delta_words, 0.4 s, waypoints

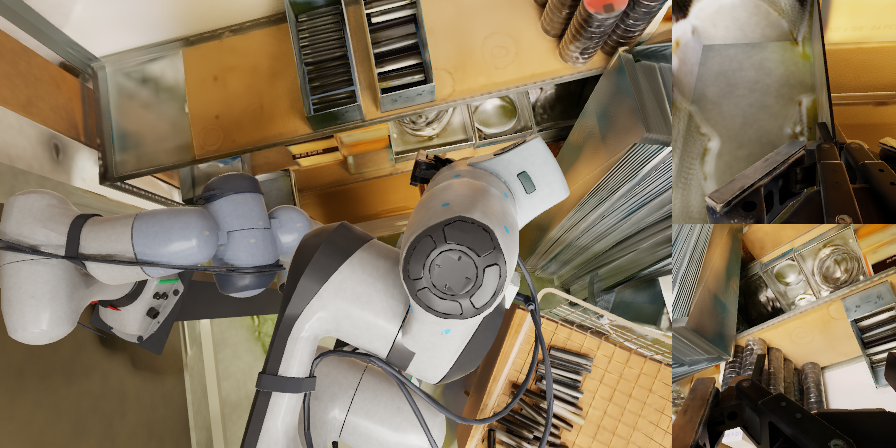R 79 632 173, 16 88 44, -94 1 33, 87. L -373 1422 275, -15 69 71, 99 4 17, 4. Camera 1505, -17 97 16, 99 17 0

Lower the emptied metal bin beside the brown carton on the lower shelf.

R open 1 L left 10 down 16 away 60 tipnear 2 cw 1 tipright 1 close 4
